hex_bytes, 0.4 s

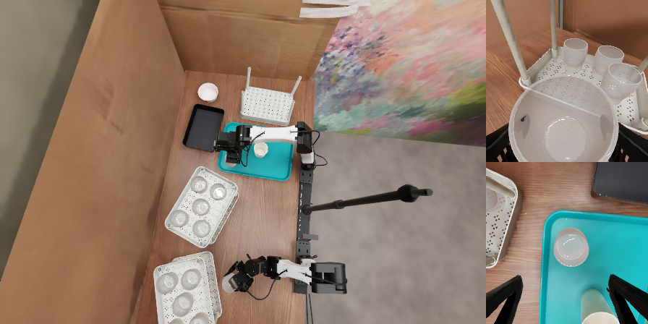R -52 1138 359, -21 98 -1, 6 2 100, 82. L -53 1185 -231, -78 41 -48, -55 -6 84, 70. Camera 1310, 0 96 27, 100 0 0

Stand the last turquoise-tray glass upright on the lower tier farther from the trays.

8108068A38048057EE17883981D87A7FB7EC8146CF
